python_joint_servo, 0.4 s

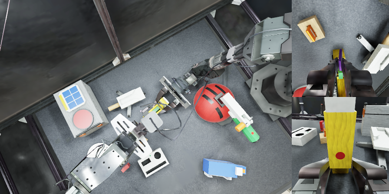R joints -43 39 34 -57 -72 15, 177 -23 21, -18 97 -15, 98 19 1, 29. L joints 19 6 26 6 37 4, 155 73 87, 17 -31 -94, 98 16 12, 4. Camera 131 52 753, 15 -8 -99, -51 -86 0
right.servo_j([-0.744, 0.676, 0.600, -0.992, -1.252, 0.263])
right.gripper.move(0.029)
left.servo_j([0.332, 0.099, 0.453, 0.112, 0.646, 0.069])
left.gripper.move(0.004)

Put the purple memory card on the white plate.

right.gripper.move(0.000)
left.servo_j([0.279, -0.096, 0.742, 0.423, 0.547, -0.198])
left.gripper.move(0.000)
